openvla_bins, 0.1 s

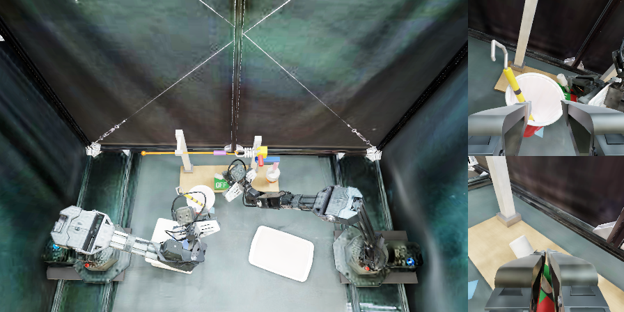R -38 69 1284, -65 -42 63, 71 -63 31, 0. L -116 179 1109, 3 -59 81, 95 -24 -21, 32. Camera 1242, 2 -45 -89

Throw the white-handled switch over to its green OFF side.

129 128 127 128 128 129 0 124 128 132 130 126 114 125
